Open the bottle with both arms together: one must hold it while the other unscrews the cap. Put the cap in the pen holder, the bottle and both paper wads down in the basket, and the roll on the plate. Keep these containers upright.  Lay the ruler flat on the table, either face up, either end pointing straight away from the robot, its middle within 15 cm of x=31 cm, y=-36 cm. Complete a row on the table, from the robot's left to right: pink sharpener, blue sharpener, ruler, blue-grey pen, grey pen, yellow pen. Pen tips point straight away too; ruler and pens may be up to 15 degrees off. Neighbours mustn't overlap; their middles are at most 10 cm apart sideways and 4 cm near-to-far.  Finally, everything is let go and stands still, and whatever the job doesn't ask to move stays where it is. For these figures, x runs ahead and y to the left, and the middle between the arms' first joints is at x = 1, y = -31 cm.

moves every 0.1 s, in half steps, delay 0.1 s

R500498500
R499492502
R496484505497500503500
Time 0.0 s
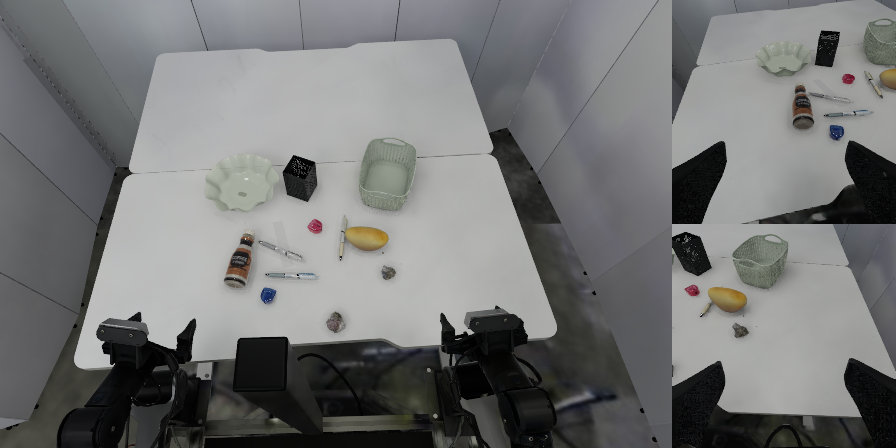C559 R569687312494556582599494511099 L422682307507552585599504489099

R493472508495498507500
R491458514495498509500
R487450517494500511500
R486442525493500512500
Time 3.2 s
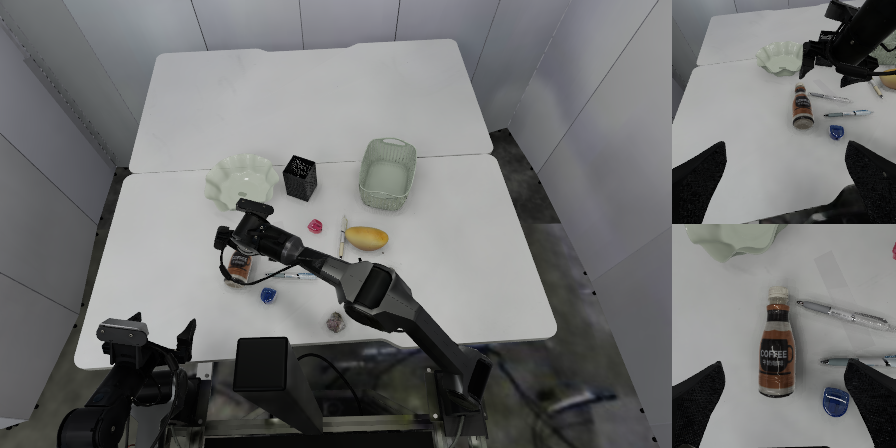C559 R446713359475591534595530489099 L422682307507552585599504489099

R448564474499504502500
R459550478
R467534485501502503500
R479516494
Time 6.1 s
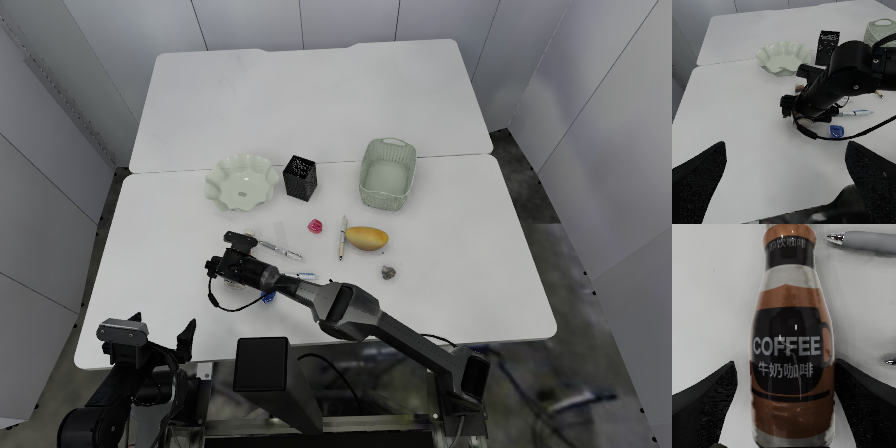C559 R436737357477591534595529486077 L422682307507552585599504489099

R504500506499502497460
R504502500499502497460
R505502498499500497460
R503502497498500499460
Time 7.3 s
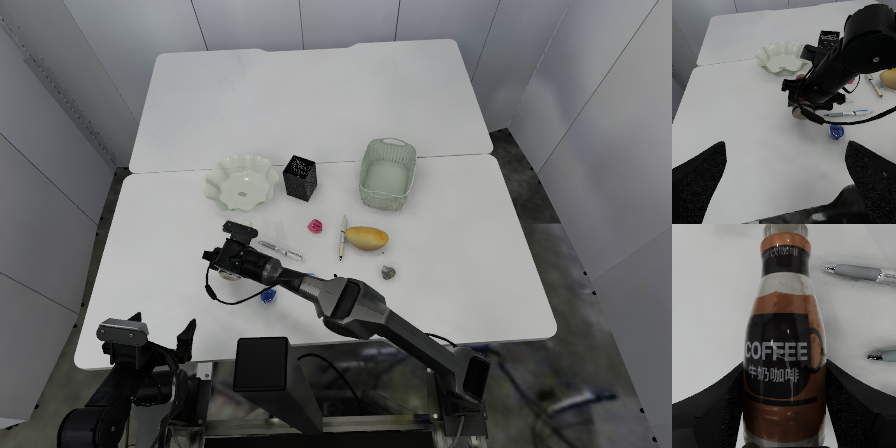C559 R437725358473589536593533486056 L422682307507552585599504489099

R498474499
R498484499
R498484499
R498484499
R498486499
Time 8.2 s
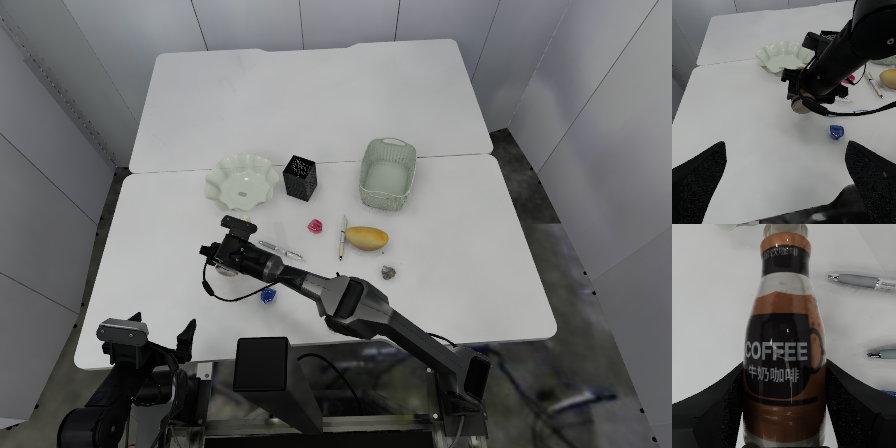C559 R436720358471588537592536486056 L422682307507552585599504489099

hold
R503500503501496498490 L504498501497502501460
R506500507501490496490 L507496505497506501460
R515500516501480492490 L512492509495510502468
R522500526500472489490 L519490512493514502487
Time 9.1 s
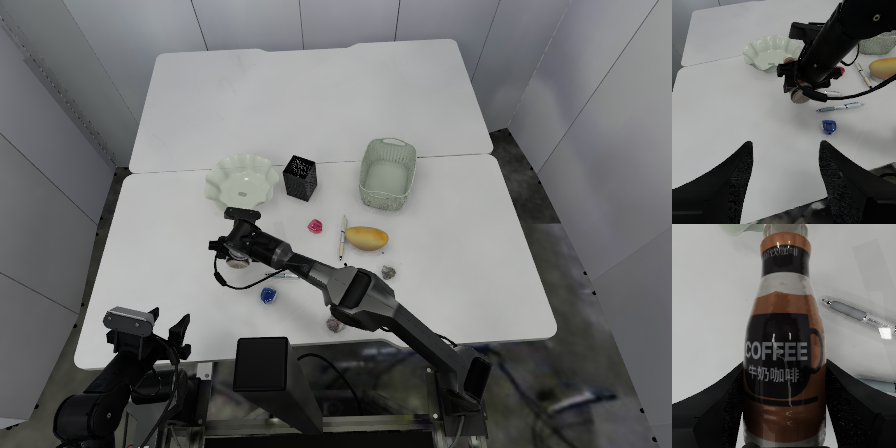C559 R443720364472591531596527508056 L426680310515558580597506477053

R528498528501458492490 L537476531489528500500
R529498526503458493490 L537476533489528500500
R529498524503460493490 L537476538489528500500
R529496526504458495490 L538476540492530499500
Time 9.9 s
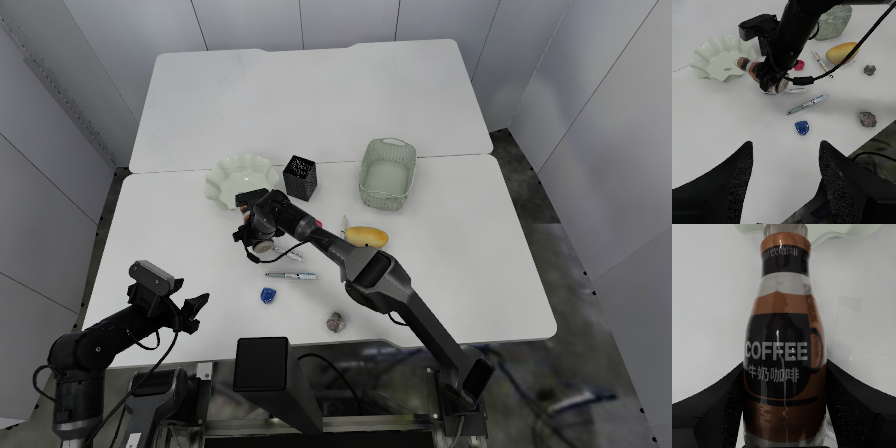C559 R454718374467592519585520549056 L436674321537568563586502449053

R527488525507460503490 L534480551496526494500
R528488523507460503490 L535480554498526493500
R525488524509458505490 L536482557501526492500
R525486524511460506490 L534482556501526492500
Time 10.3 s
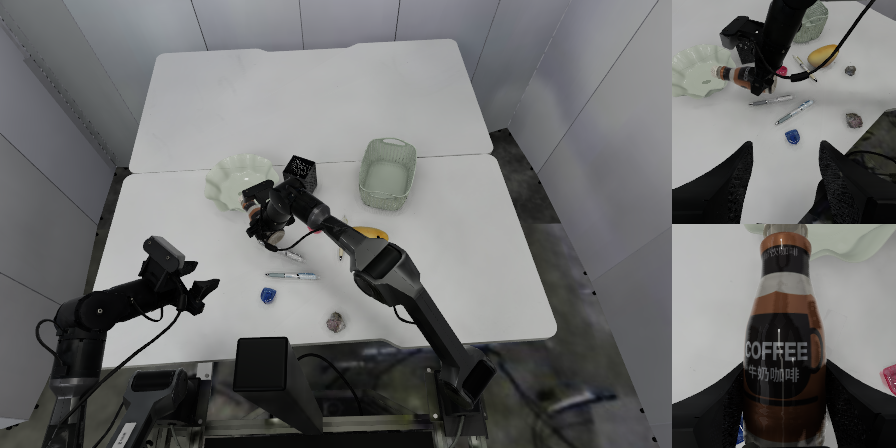C559 R459717378462592514572519567056 L441672328547569555578498437053

R527486525511460506490 L535482560501524492500
R527484525512460507490 L534480562504524491500
R527480525514460509490 L533482566506524489500
R528482523514462509490 L533482566509524488500
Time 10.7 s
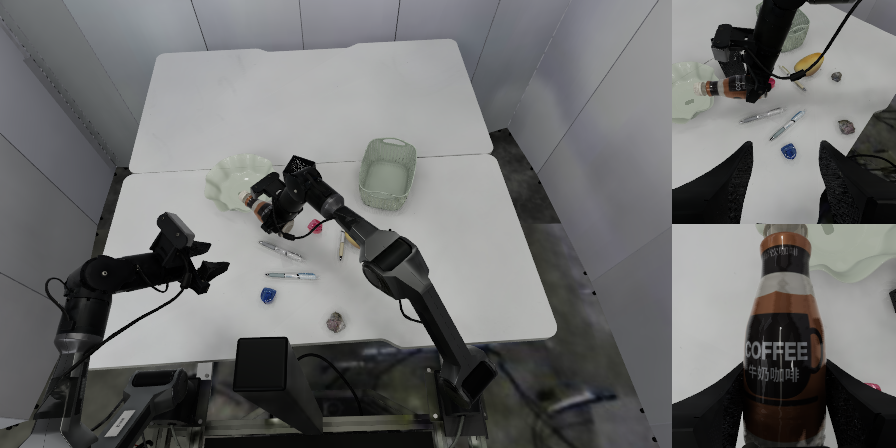C559 R464715382458590511557517580056 L445670336555568549569495428053

R528480523515462510490 L532484568509524488500
R528480523517462511490 L531484570509522488500
R528478523519464512490 L529488571511520489500
R527478525519464512490 L529492571511520487500
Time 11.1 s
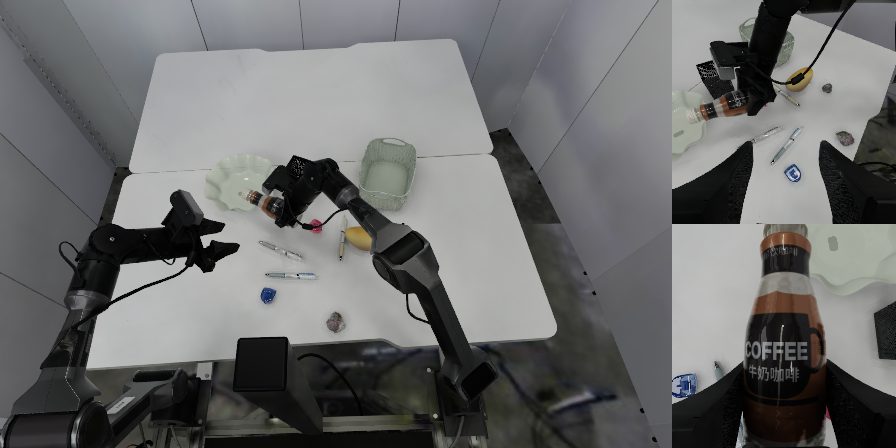C559 R469712386452587508538513592056 L450669346565563543559495419053

R526476527521466512490 L528496573512518485500
R526474527523466513490 L528496573514516486500
R529474526523466513490 L525498574514514486500
R529472526525466514490 L525500576514514486500
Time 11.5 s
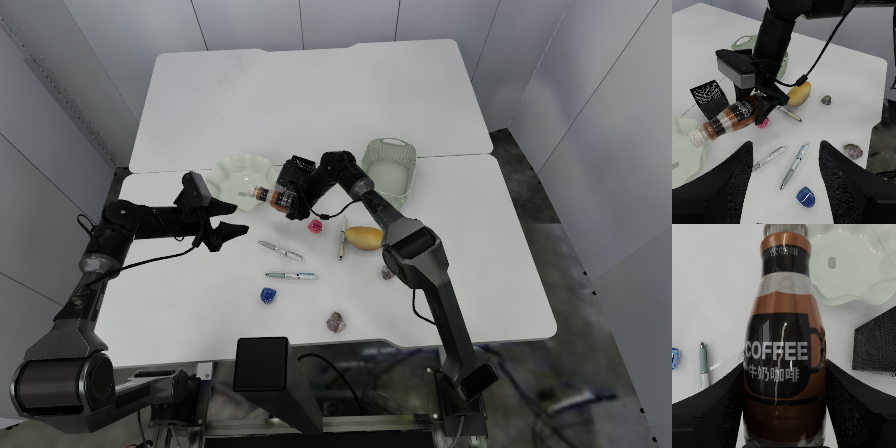C559 R475709391446584507519504598056 L454669358573557539550495413053

R529472524525468514490 L524506578514514486500
R529472524527468514490 L522510577514512486500
R529472524527470514490 L521514574514510486500
R531472525529470513490 L522514572516510487500
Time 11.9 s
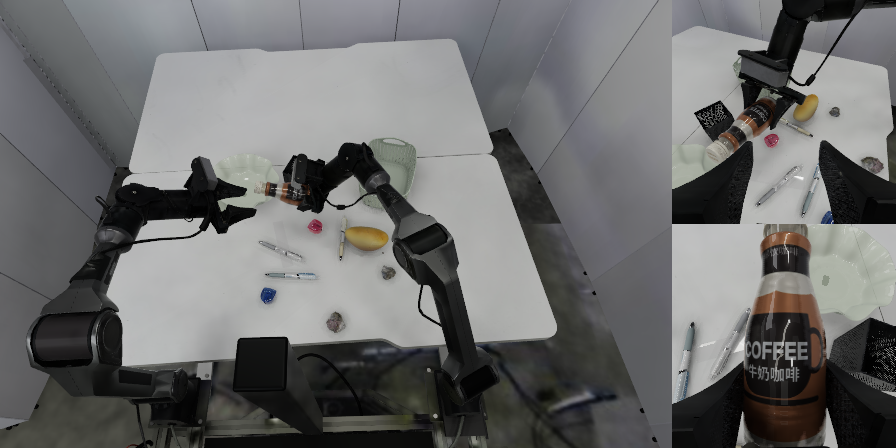C559 R481704395438578508499489599056 L457672371579548537543499410053

R520480516520480510490 L518508549512506492500
R518480513520482510490 L515508544510506491500
R517480513519484512490 L514510542509506493500
R516480515519484512490 L517510541508506490500
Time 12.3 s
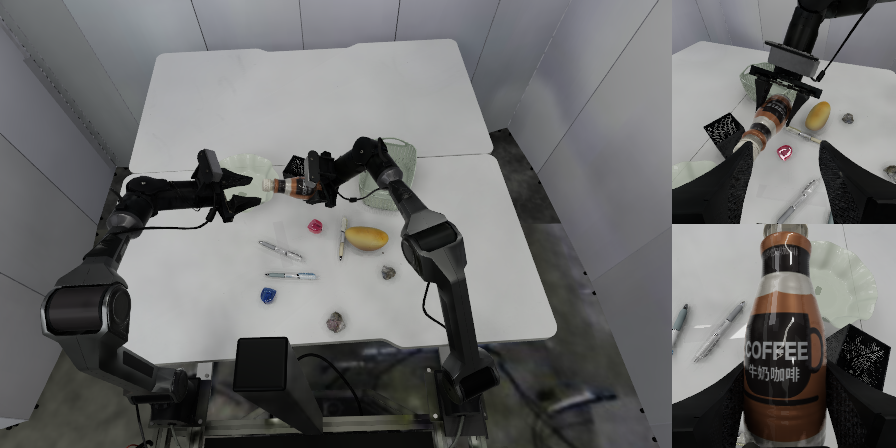C559 R485702398434575509489479597056 L458674379581544538541503409053

R518478520520486510490 L515510534507506492500
R517480517518488509490 L515506527505504491500
R514482514516490508490 L513504522505504493500
R511482511514490508490 L513502518505504493500
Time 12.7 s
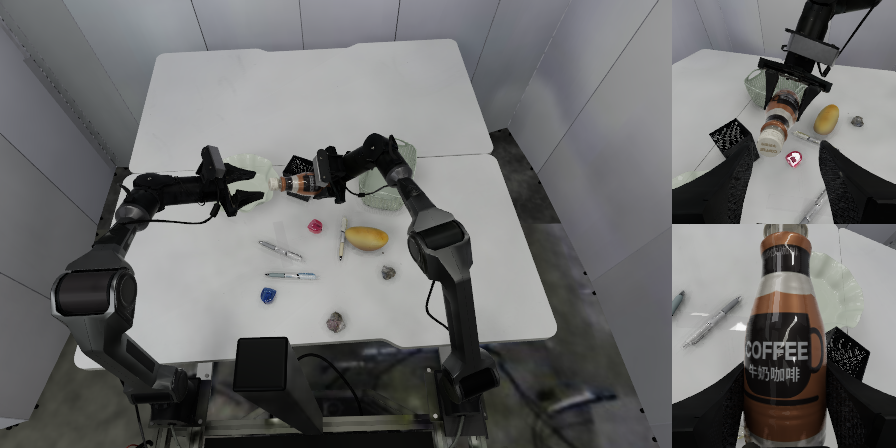C559 R489699400431572511482469593056 L459677384583540538540505408053

R505488508510494508490 L512500513504504495500
R503488508508494507490 L512500513504504495500
R503490508508496507490 L514502514502504494500
R503488508508496507490 L513504516502504494500
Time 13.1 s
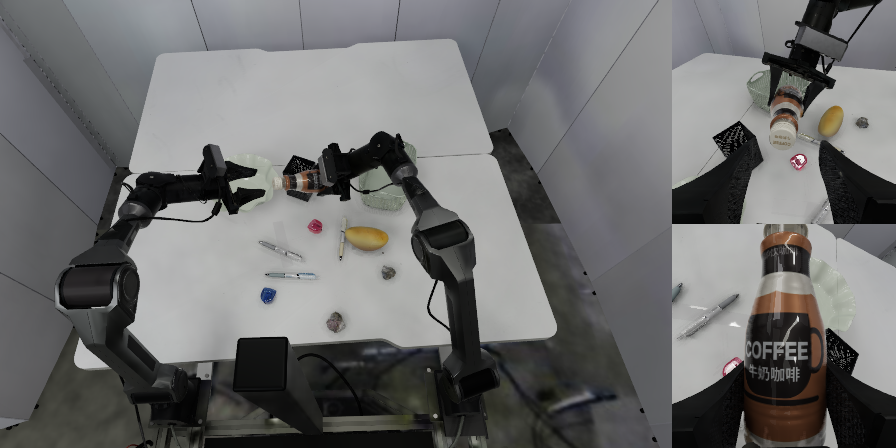C559 R491698402429569512479462590056 L459678387584539539539506408053

R502490505506498507490 L513502511502504494500
R499492504502498505490 L511498504
R499494504 L512496502
R496494505 L511496500
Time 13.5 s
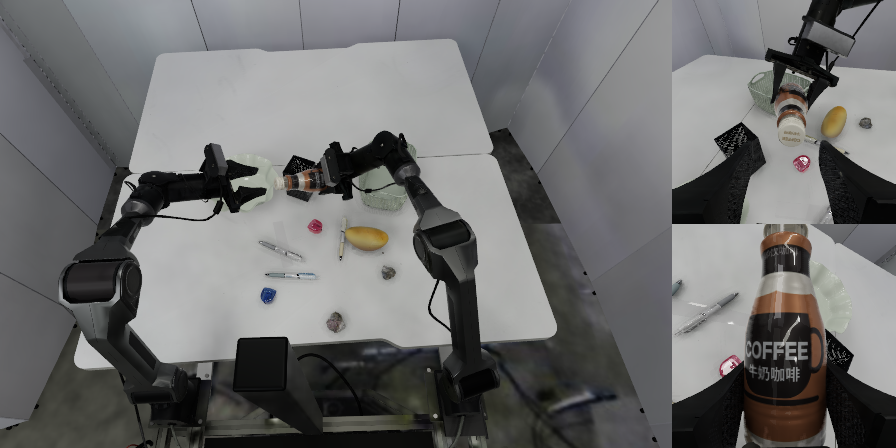C559 R492697402428568512477460589056 L459678388584538539539507408053

R496494505 L511496500
R496496505 L511496500
L509496499
L507498498
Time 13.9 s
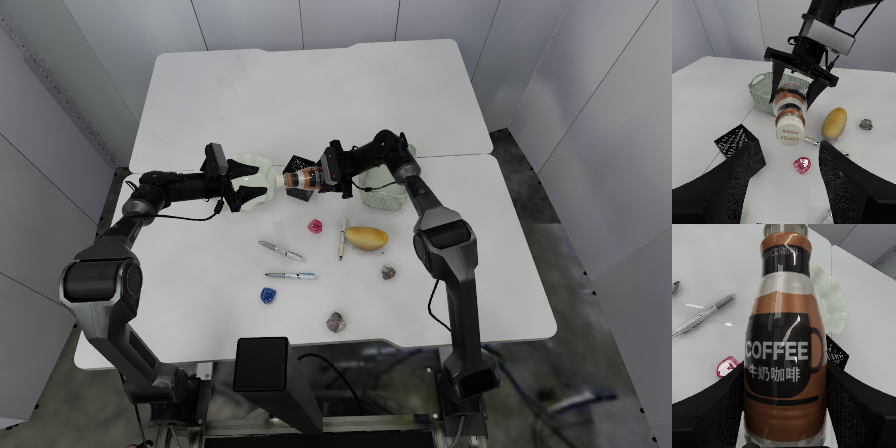C559 R491696402427567513478459589056 L460678389584537539539507408053

L505498498
hold
hold
hold
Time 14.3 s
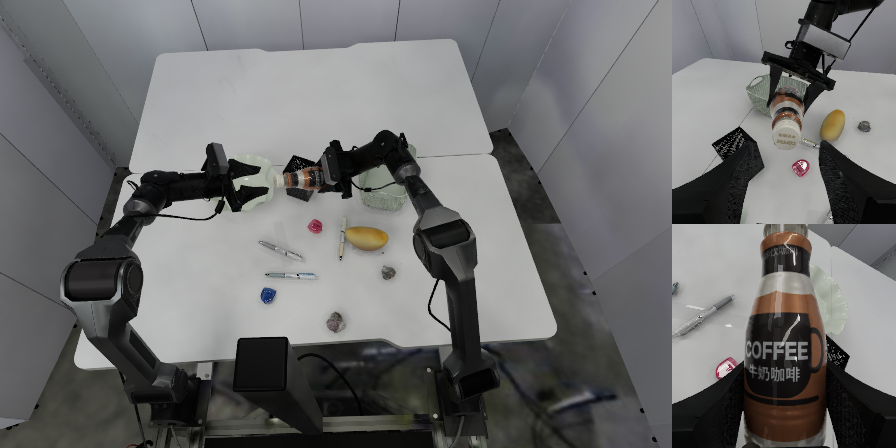C559 R491697403427567513479460589056 L460678388585536538538507408053

hold
L507506503
L517512506498498499500
L533520515496498499500
L542528525496494500500
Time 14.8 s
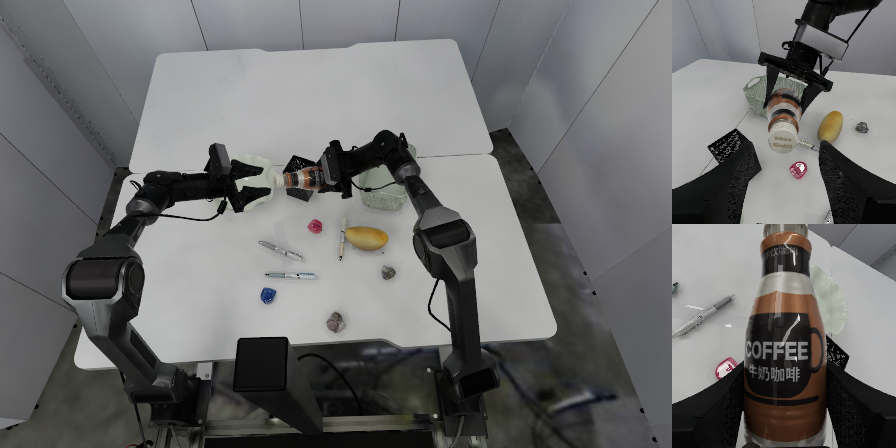C559 R491696403427567513479460589056 L464679388586536536537505407053

L537528527496494500500
L529524526497492501500
L513514518499494502500
L501506513
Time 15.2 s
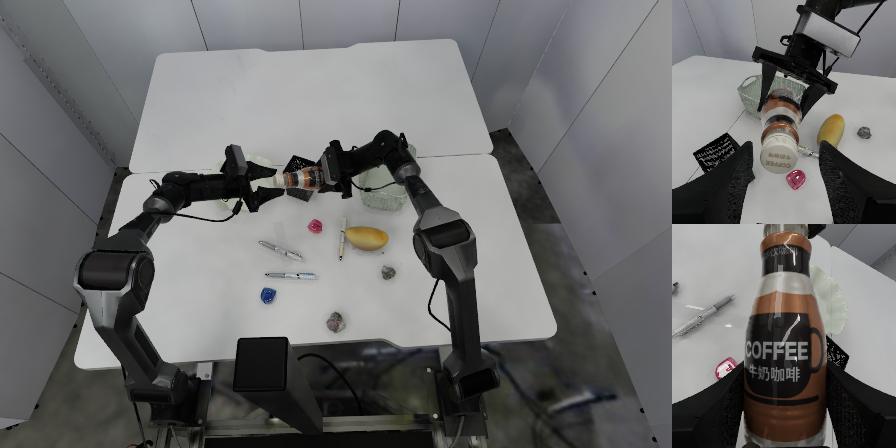C559 R491696403427567513479460589056 L470683391586536536538503407053

L496502509499494502460
L495502509499494502460
L495504509499496502462
L496502505500496500471
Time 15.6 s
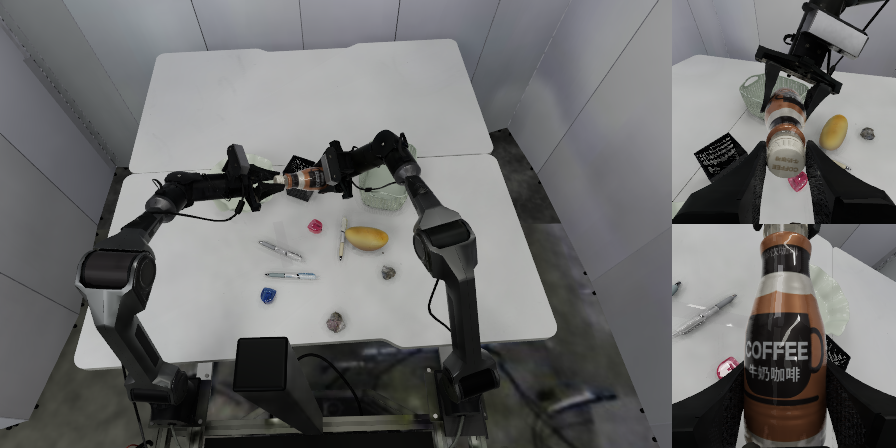C559 R491697402427567512477459589056 L470683391586536537538503408030

L496502505500496500471
L496502505500498500471
L497502503461482483490
L497502503423466466490
L495502502393454455490
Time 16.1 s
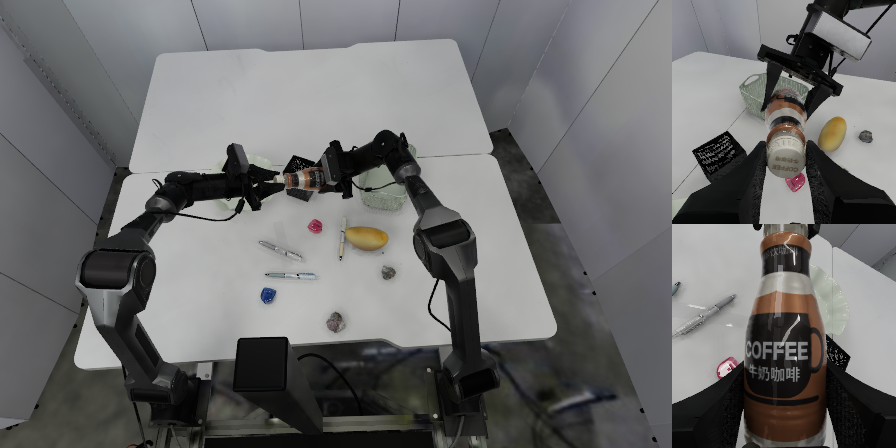C559 R491697402427567512478460589056 L470683392586536537542494409030

L496500500381450448490
L496500500379448447490
L494500498381450448490
L495498496381450448490
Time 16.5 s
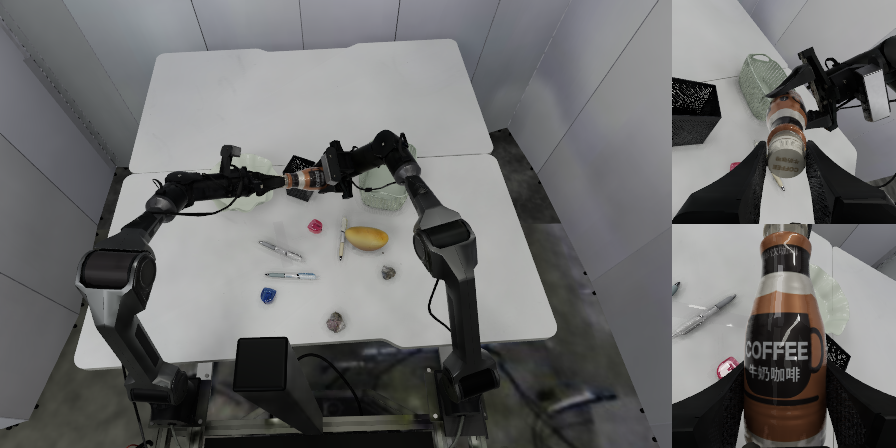C559 R491697402427567512478460589056 L469683392585536538552431449030

L495498496381452448490
L496496494383452449490
L496496494383452449490
L497496492384454450490
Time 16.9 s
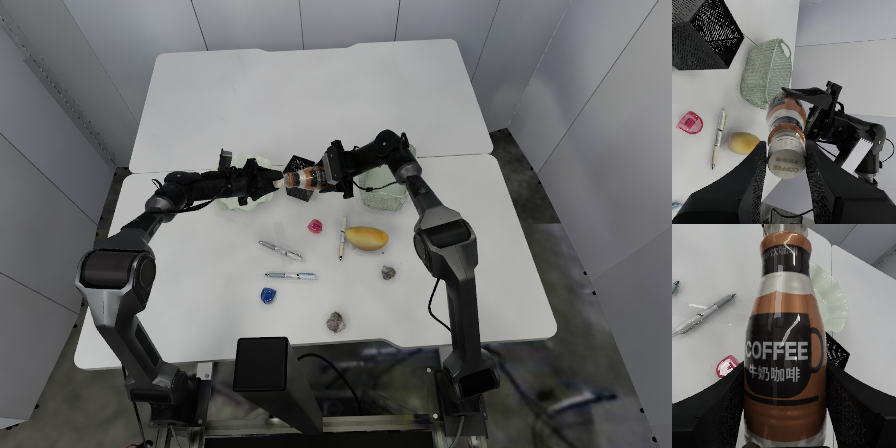C559 R492697403427567513479460589056 L469684393585536539526408528030

R495498496 L498494493384454450490
R495498496 L499494491384454450490
R495498496 L498492493384454450490
R495498496 L498490493385454448490
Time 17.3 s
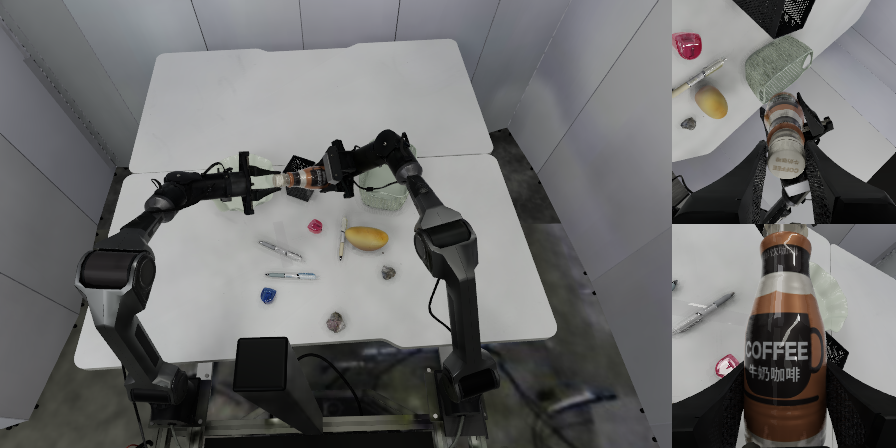C559 R492697403427567513479460589056 L468684392585537539491438578030

R496500494 L497490492385454448490
R496500494 L498490493385454448490
R496500494 L498490493383454447490
R496500494 L498490493383454447490
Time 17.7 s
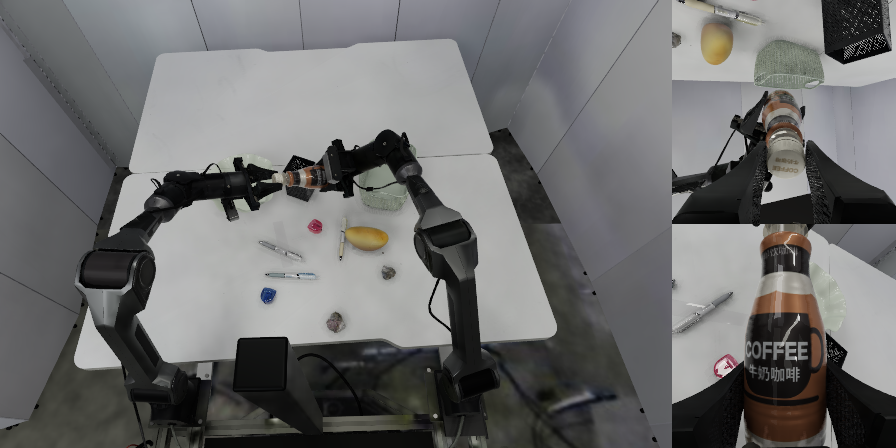C559 R491697403427567514480459589056 L468684392584537539454513588030

L498490493385454448490
R506500500 L498490495424470465490
R503500497 L498492495460486481490
R501500496 L498492495488498493490
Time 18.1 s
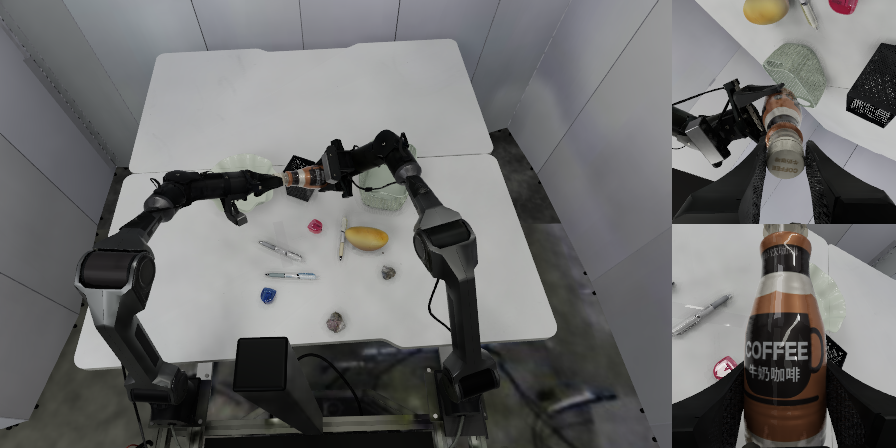C559 R492697404427567514480460589056 L468684392585537539447559560030

L498492495
L492490493
L485488490
L482486487
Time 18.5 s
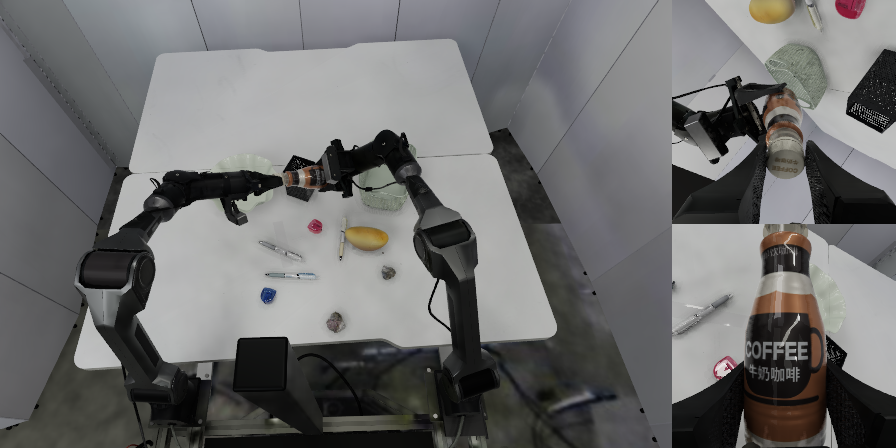C559 R491696403427567514479459589056 L468683391585536538448563558030

L475484486
R504504501 L475484488
R504504501 L478486490
R504504501 L481488488
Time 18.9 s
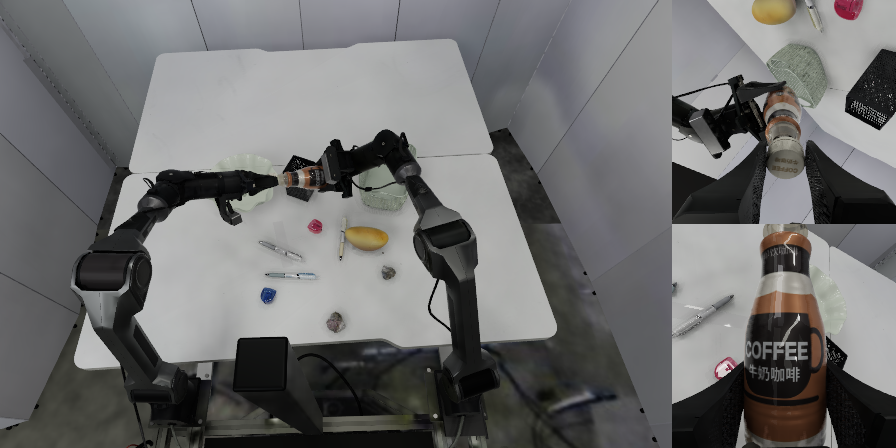C559 R491696403427567513478459589056 L465682391585536538448563558030

R502502505 L485490484
R502500507 L484490481
R502500507 L486492482
R502500505 L491496484
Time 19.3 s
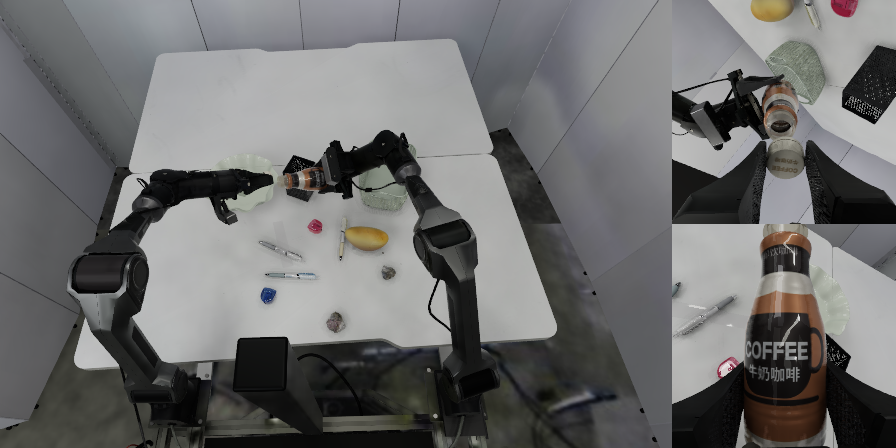C559 R491697402427567512478460589056 L463680391585536539447562558030

R502500505 L495498485
L497498486
L497498486
L499498487
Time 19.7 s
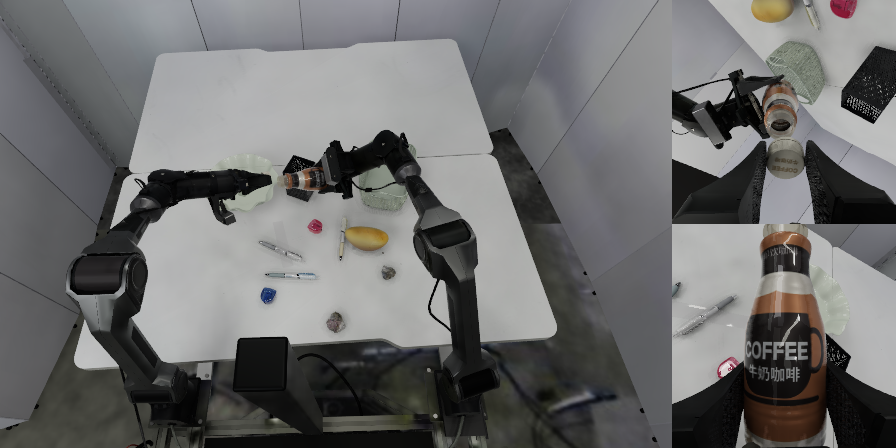C559 R491697402427567512478460589056 L462680390585536538447562558030

L498498489
L498498493
hold
hold
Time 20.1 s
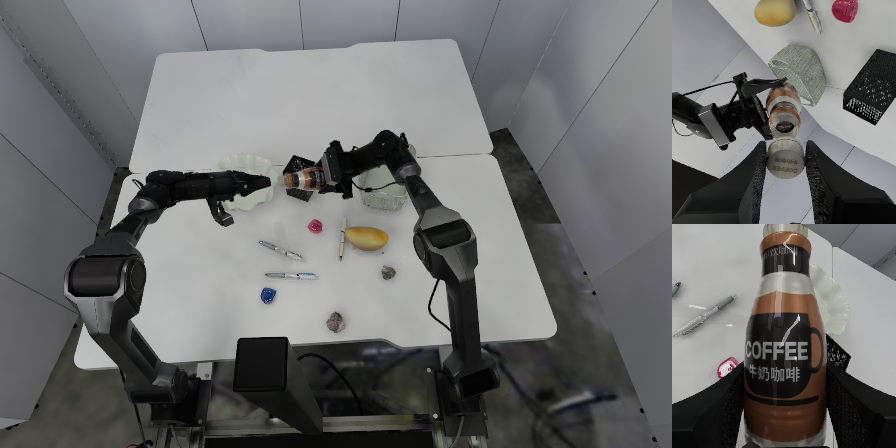C559 R491697402427567512478460589056 L462680389585536537448562558030

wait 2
R503500503498504499490 L500500500539514517490
R506500502496508499490 L500500500575530533490
R511502504491514496490 L499500502606542547490
R517502506485520494490 L500500504617548553490
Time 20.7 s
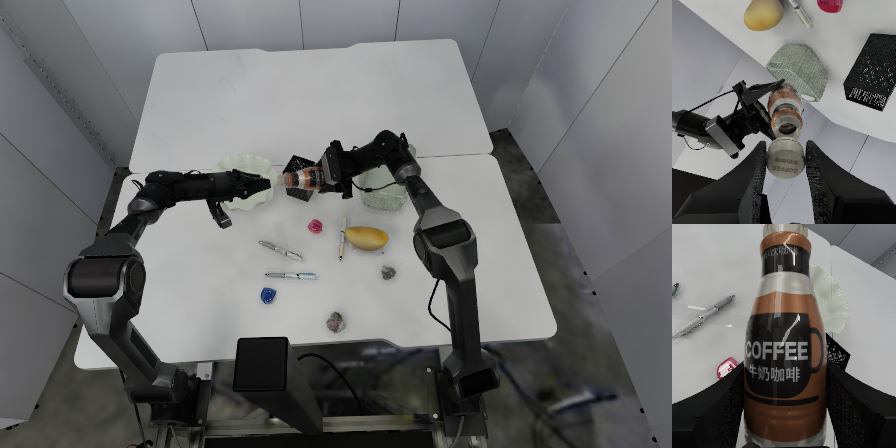C559 R492697403427567513481462590056 L462680388586536537451535580030

R523502507481524493490 L500500504619548554490
R527498508481528493490 L500500504619548554490
R529494509482530491490 L500498504621548553490
R532492510482532491490 L500498504623548553490
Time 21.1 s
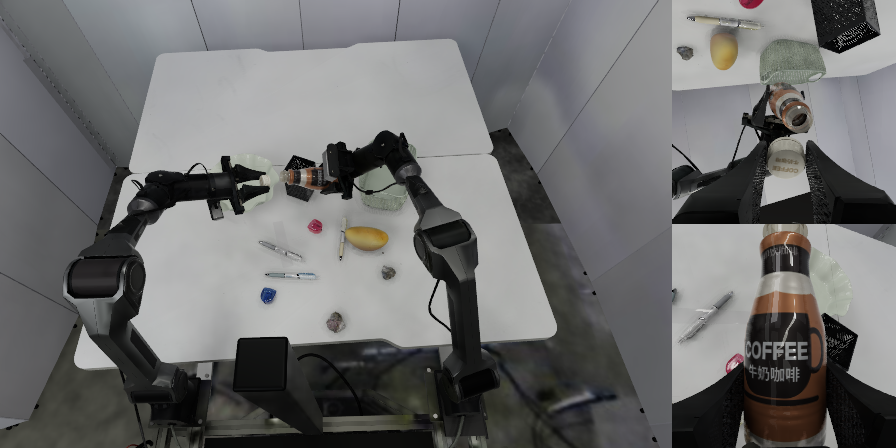C559 R494698403432572515493473596056 L462680388586536536475467591031

R534494513482534491490 L502500507588534540490
R536492514481534493490 L505498510552522526490
R535490515483534494490 L510498514530516522490
R537490514483534494490 L516498519529518524490
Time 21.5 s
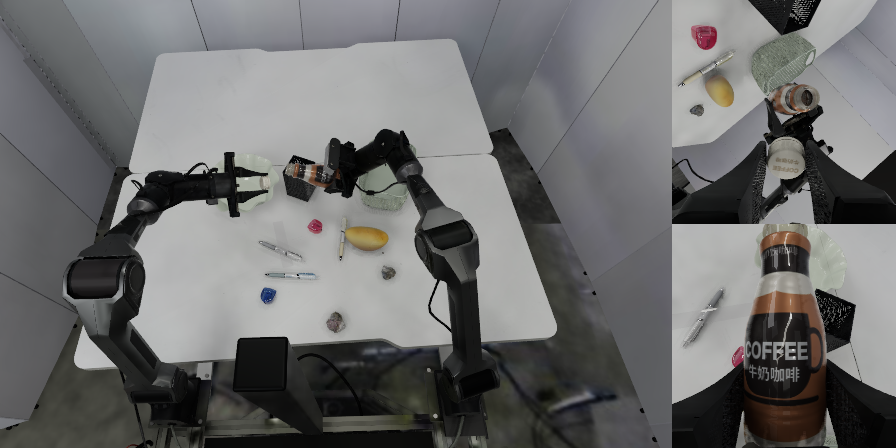C559 R499699405438577519510484598056 L462679388585538536498433574031

R538490512484536492490 L522500521532522529490
R539490510484536492490 L523506524531524531490
R541488511485536494490 L522508526531526531490
R539488510485536494490 L520510527533526532490
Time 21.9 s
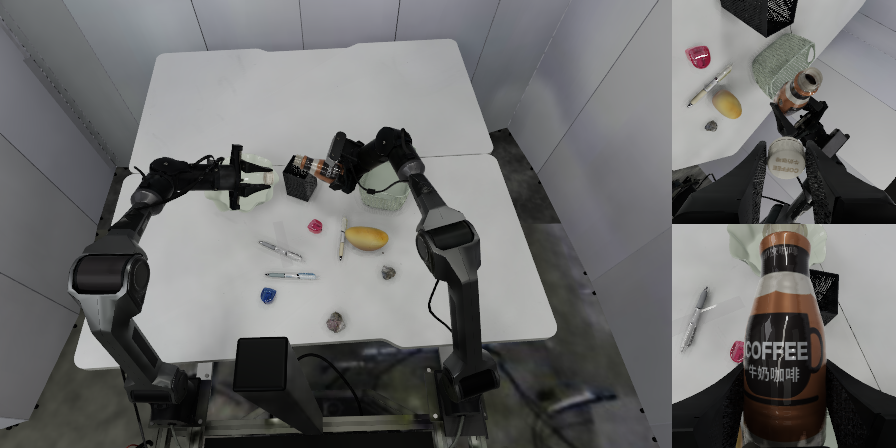C559 R503699407445581523529493595056 L465678391583545532518423562031

R541488511487536495490 L520510525533526532490
R541488511487536495490 L521508523533526532490
R540488513489536496490 L520506525533526532490
R540488513489538496490 L520506527533526532490
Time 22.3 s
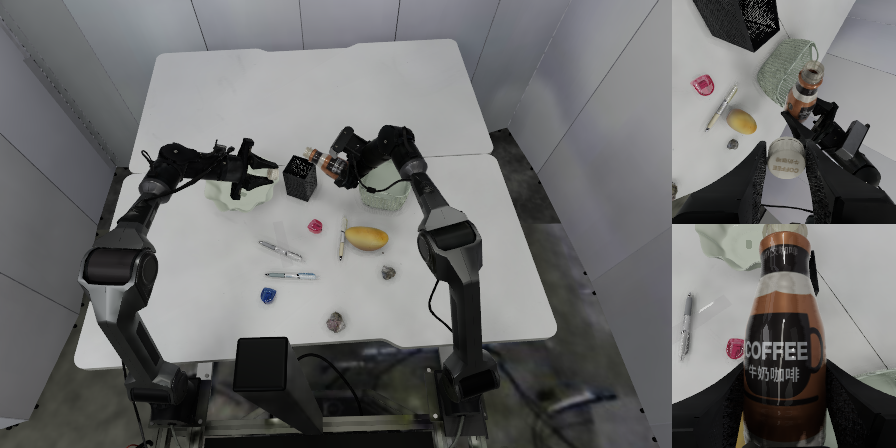C559 R508699409452584526547500588056 L467678394579554530538419545031

R543492512488538493490 L517504528535526532490
R543496512488538493490 L516504530535524532490
R543502512488538493490 L516502532535524532490
R542508514487538495490 L516502532535522532490
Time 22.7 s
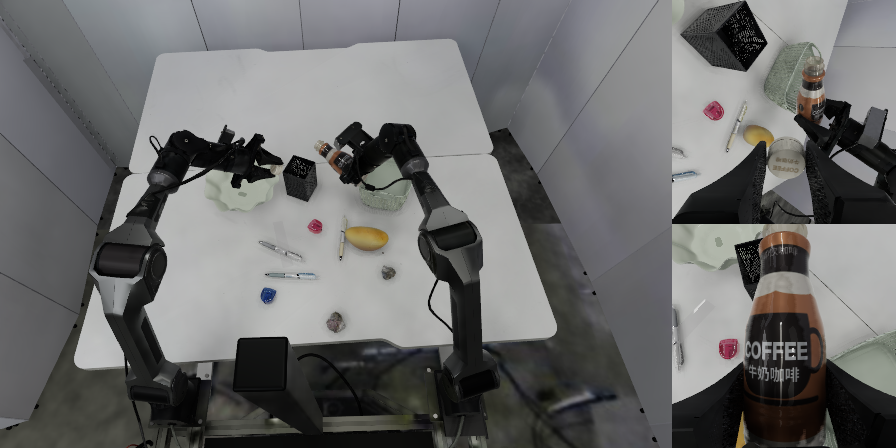C559 R513698411460587530565504576056 L468678399573562530556421525031

R542512514489538496490 L515506534534522534490
R542516514489538494490 L514508535534522534490
R544520514489538494490 L515522540531522536490
R544520514489540494490 L514534542529522537490
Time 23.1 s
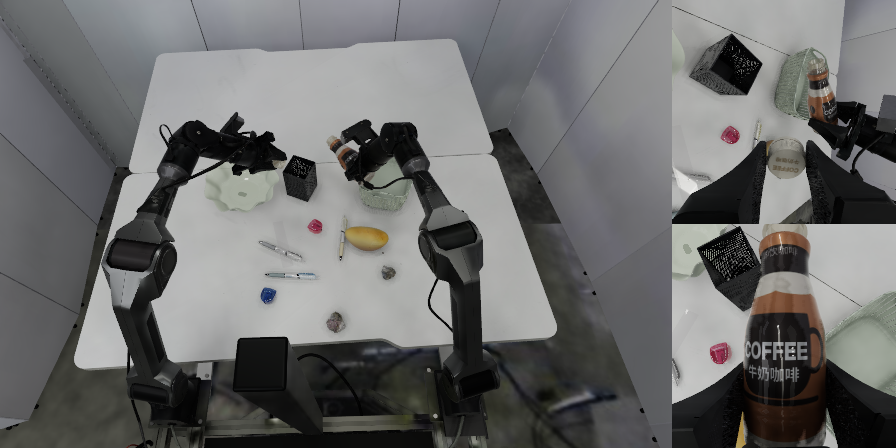C559 R518700412467589532579507561056 L469678403564569533572431506031

R544520514489540494490 L513546544528522539490
R544516514491540495490 L513552545527522540490
R546514513491540495490 L515552546527524540490
R546514513491540495490 L514550548530524539490
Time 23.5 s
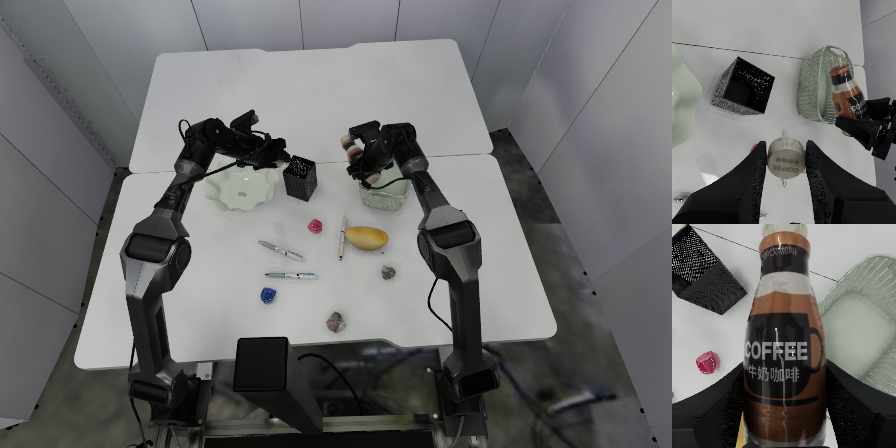C559 R522702414476591533590508542056 L470686409553578535584448489031

R546512513493540495490 L515546546530524539490
R546512513496540494490 L516544547530522539490
R546510513496540494490 L517538551531522537490
R546510513496542494490 L519536552533522538490
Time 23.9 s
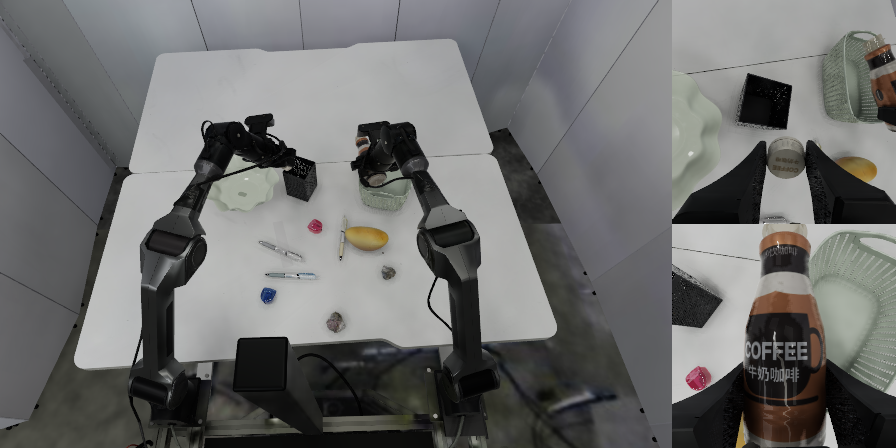C559 R527704416483592534597508524056 L471693414541583538591466475031

R537508510498528495490 L515522540525516524490
R535508509498526495490 L516520536523516524490
R533506508500524496490 L518514537524516522490
R533506508500524496490 L519514535524516522490
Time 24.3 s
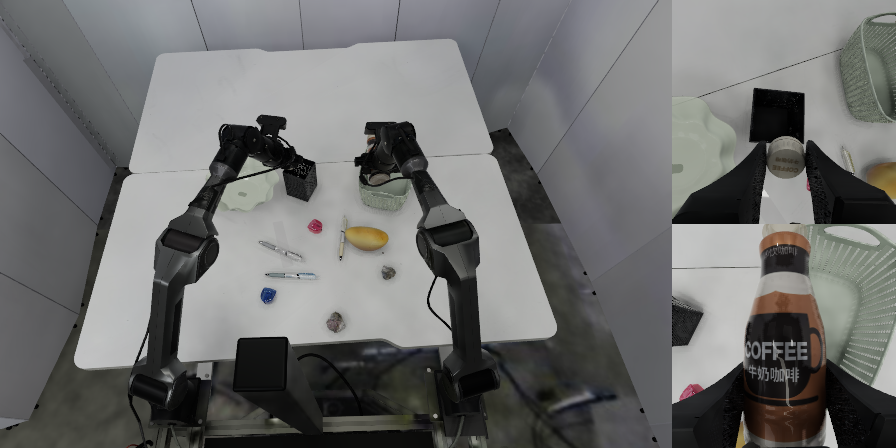C559 R531705417490593535599508508056 L472698419532585542592483465031

R531504508500522496490 L518514531522514521490
R529504507500520494490 L519512529521512519490
R528504506500518494490 L519508529520512516490
R526504506500516496490 L519506529520512516490
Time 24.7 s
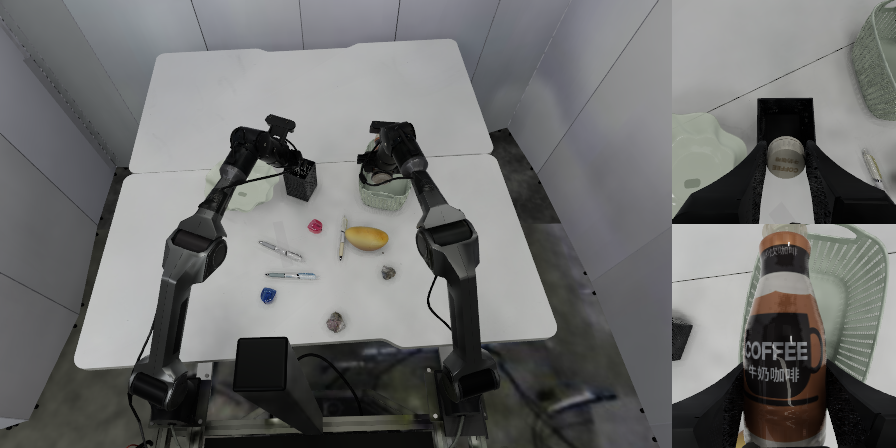C559 R534706418495593536600507497056 L472701422525585547591496458031

R522502504500512496490 L517504523517512511490
R522502504500512496490 L517504522515510510490
R524502505500514496490 L517504522515510510490
R522500504500510496490 L517504517512508509490
